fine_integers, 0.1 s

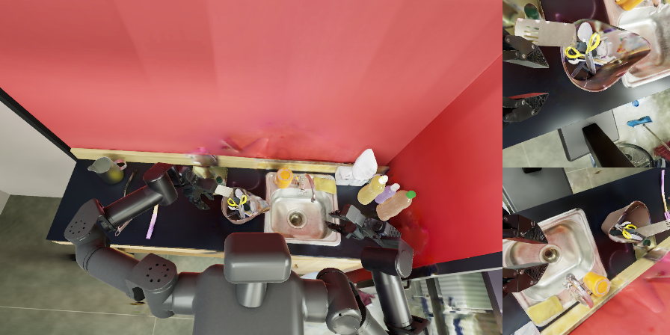R 299 -311 278, 37 44 -82, 88 -46 15, 30. L 365 202 201, -12 -33 -94, -96 28 2, 41. Camera -5 8 1313, 45 1 -89, 6 -100 2
29877,-31056,27798,-23886,-15212,-8556,2953,36465,20184,20113,16994,-22606,2774,4087

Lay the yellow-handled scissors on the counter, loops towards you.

29870,-31065,27774,-23880,-15213,-8552,2956,38258,14337,18692,13827,-25099,2824,4103
